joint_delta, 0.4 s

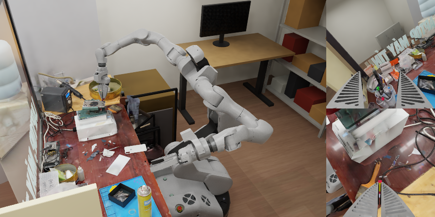R joints 83 -62 -165 -69 57 -13 63, 507 -495 127, 11 25 -96, 83 -56 -5, 4. L joints 108 37 -88 -127 -39 23 -48, 401 555 409, 95 -11 -29, -25 -82 -52, 98. Base. Camera 612 1376 1275, -24 -79 -56, -96 29 0

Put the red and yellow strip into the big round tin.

R444431513681605380464497 L500500500500500500500502 B500500500
